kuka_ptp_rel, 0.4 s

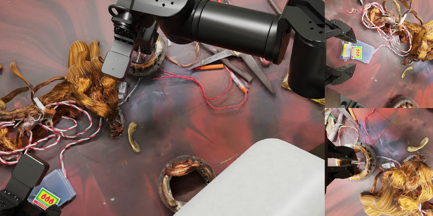R joints -61 -11 78 -54 30 -1 75, 510 -48 41, 0 0 -100, 71 70 0, 8. L joints 18 35 -7 -133 -51 63 -87, 287 284 85, 14 -22 -97, -84 -54 0, 57. Camera 159 63 1154, 18 -9 -98, -43 -90 0

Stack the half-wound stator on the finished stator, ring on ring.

R: PTP_REL {A1 -0.30, A2 -0.59, A3 -0.19, A4 -1.51, A5 -0.22, A6 0.60, A7 0.88}
R: GRIP(7.8)
L: PTP_REL {A1 0.00, A2 0.21, A3 0.00, A4 0.00, A5 0.19, A6 0.00, A7 0.16}
L: GRIP(57.9)
